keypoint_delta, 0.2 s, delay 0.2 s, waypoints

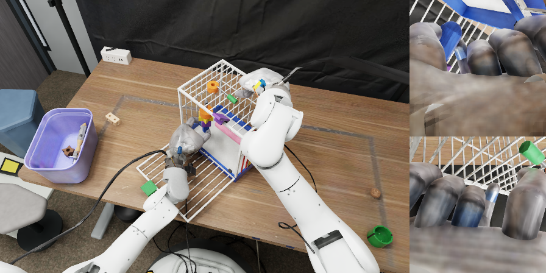R 117 579 598, -42 83 36, -72 -6 -69, 31, tips -47 -149 218, -50 -201 220, -19 -163 137, 1 -168 131, 22 -172 125. L 3 785 617, 74 41 53, -58 0 81, 21, tips -40 146 213, -42 192 217, -11 152 137, 10 155 132, 31 158 127. Camera 880, 0 80 60, 100 0 0

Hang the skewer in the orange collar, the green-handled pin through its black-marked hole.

R501500500497500497504501504 L522493524511498485489498515t500500500i500500500r500500500
